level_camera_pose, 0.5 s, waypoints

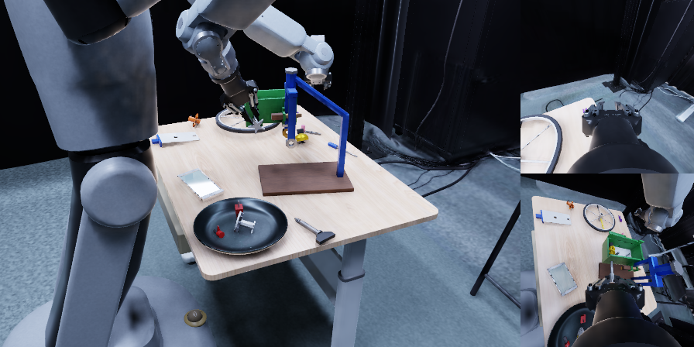R -15 439 1038, 35 83 42, 90 -42 8, 14. L 202 522 1525, 15 59 80, 99 -7 -14, 35. Camera 628, 0 49 87, 100 1 0
R496610510535583542590458508014 L551630631515559580599493486035

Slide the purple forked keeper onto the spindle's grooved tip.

R496610510535583544590458508000 L533646623497570571600499505035
